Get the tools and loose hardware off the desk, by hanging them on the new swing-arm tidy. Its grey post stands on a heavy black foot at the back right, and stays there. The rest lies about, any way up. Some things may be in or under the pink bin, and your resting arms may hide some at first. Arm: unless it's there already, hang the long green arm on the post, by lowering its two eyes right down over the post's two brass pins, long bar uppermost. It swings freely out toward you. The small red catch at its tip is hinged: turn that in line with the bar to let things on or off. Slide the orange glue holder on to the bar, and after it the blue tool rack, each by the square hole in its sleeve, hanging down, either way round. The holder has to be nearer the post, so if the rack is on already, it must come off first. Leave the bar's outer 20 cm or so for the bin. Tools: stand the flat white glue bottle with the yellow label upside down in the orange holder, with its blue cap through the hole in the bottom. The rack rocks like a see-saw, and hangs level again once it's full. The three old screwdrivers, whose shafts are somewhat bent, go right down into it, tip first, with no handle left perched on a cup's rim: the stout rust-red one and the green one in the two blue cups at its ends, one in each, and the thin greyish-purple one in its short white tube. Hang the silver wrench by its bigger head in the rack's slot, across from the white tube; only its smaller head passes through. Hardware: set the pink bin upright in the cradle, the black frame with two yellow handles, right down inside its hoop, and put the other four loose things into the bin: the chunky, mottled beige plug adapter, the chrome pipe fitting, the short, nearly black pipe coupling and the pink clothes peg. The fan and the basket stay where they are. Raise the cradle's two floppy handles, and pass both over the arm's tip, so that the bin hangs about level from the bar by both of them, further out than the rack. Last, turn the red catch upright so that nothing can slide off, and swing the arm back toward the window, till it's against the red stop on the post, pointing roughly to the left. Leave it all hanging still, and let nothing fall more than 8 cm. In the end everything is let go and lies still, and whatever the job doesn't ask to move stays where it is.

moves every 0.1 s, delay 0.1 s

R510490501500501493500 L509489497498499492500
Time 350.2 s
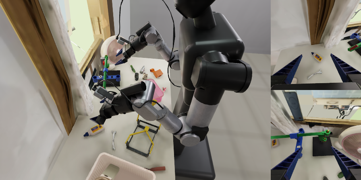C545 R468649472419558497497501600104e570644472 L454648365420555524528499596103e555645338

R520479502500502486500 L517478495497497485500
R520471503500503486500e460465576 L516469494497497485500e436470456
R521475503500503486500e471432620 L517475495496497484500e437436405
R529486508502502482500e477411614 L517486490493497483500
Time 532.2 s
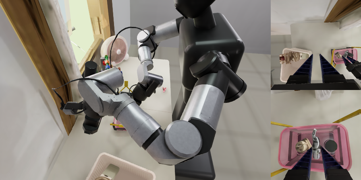C545 R488696395449586488504516599033e520610464 L457644336469595504512500599026e526586294

R501500500500500500508
hold
hold
hold
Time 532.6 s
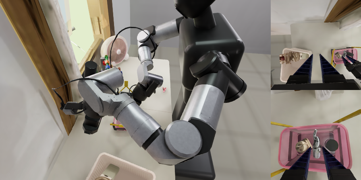C545 R489696395449585488504516599041e519609465 L457644336469595504512500599026e526586294

R501486500
R500472500
R498465499
R499466500
R506470506501495499500
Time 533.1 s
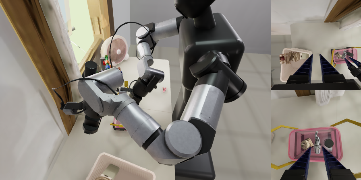C545 R489686395450586489504515599041e518606466 L457644336469595504512500599026e526586294

R512474511502491499500e498490519
R518480516502490499500e501492523
R522484518502489498500
R523487521503487498500
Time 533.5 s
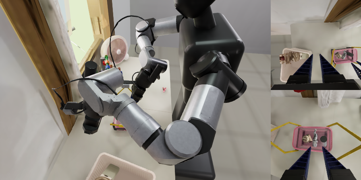C545 R496675402454587485490512599041e517600475 L457644336469595504512500599026e526586294

R523489521503487499500
R525493521503486498500
R525496522503486498500
R521504522503485499500e511498527
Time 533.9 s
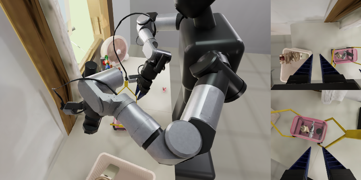C545 R505672409458589481473508596041e519596484 L457644336469595504512500599026e526586294

R519511520503483499500e513501527
R517519520503485498500
R514522520503485498500
R515523522502486499500
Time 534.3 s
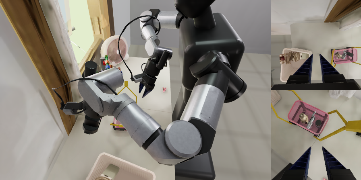C545 R512679418466591475448505585041e524595496 L457644336469595504512500599026e526586294

R516522523501488499500
R520521524502489499500
R519519523502490500500
R521517523501490499500
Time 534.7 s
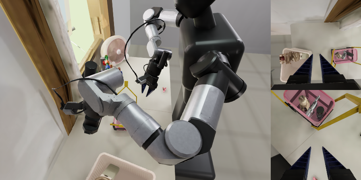C545 R518686426470591471436503576041e531594504 L457644336469595504512500599026e526586294

R521515524501490499500e527503525
R523514524501490499500e530504524
R524512521500491499500
R525510522500490500500
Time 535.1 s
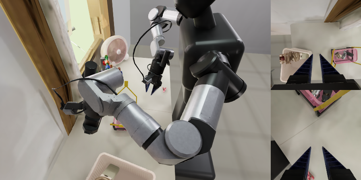C545 R527692436475591468424502565041e541595513 L457644336469595504512500599026e526586294

R526509522501490500500
R528507522501490499500e533496519
R528505520500489499500e536495519
R527503520499490500500
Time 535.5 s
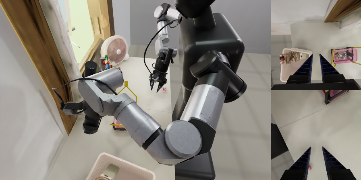C545 R538696445480592465414501552041e551592520 L457644336469595504512500599026e526586294

R527501519500489501500
R518501512500494500500
R516499508499495499500e521494507
R517498510500492500500e524492508
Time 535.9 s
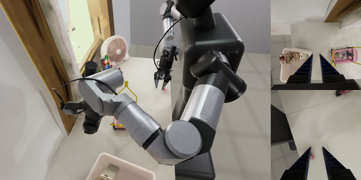C545 R547696451485591461408501538041e562587525 L457644336469595504512500599026e526586294

R517498512500494500500
R509498505499497500500
R508500506500497500500
R509500506500495501500
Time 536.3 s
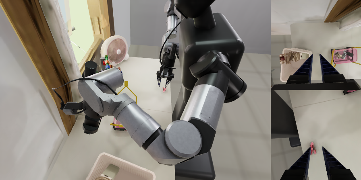C545 R552696454488591460405501532041e568584527 L457644336469595504512500599026e526586294

R509500507500496501500e513495503
R507500506500497500500e513497502
R505500505500498500500
R504500505
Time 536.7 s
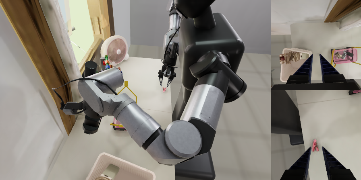C545 R556695456489591459404501527041e571583528 L457644336469595504512500599026e526586294

R504500505500498500500
R504501505500497500500
R503501505
R501500504
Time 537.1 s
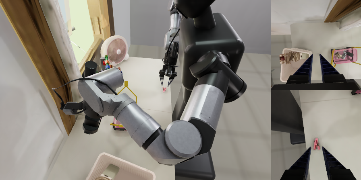C545 R557695457490590458403500524041e572581528 L457644336469595504512500599026e526586294

R500500502
hold
hold
R500507497
R500514494
